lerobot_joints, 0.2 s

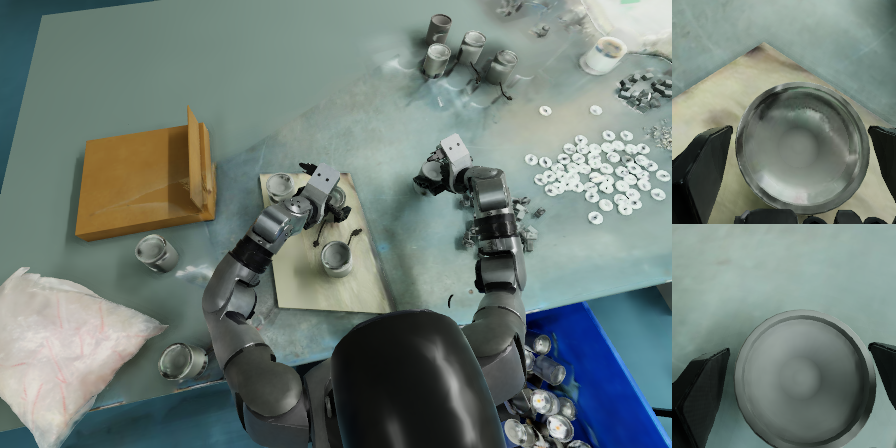R joints -48 -41 -1 28 10 54 41, 411 -247 50, 68 26 -69, 35 -94 -1, 80. L joints -69 34 -46 13 -62 54 -3, 378 -8 59, 47 -56 -68, -76 -65 1, 79. Camera 30 54 712, 40 -8 -91, -20 -98 0
{"right_j1.pos": -48.3, "right_j2.pos": -40.7, "right_j3.pos": -0.8, "right_j4.pos": 28.3, "right_j5.pos": 10.4, "right_j6.pos": 53.8, "right_j7.pos": 40.7, "right_grip.pos": 99, "left_j1.pos": -69.4, "left_j2.pos": 34.4, "left_j3.pos": -46.3, "left_j4.pos": 12.7, "left_j5.pos": -62.0, "left_j6.pos": 54.3, "left_j7.pos": -2.8, "left_grip.pos": 98}

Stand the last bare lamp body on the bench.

{"right_j1.pos": -48.3, "right_j2.pos": -40.7, "right_j3.pos": -0.8, "right_j4.pos": 28.3, "right_j5.pos": 10.4, "right_j6.pos": 53.7, "right_j7.pos": 40.7, "right_grip.pos": 99, "left_j1.pos": -69.3, "left_j2.pos": 34.4, "left_j3.pos": -46.1, "left_j4.pos": 12.4, "left_j5.pos": -62.5, "left_j6.pos": 55.2, "left_j7.pos": -1.8, "left_grip.pos": 100}
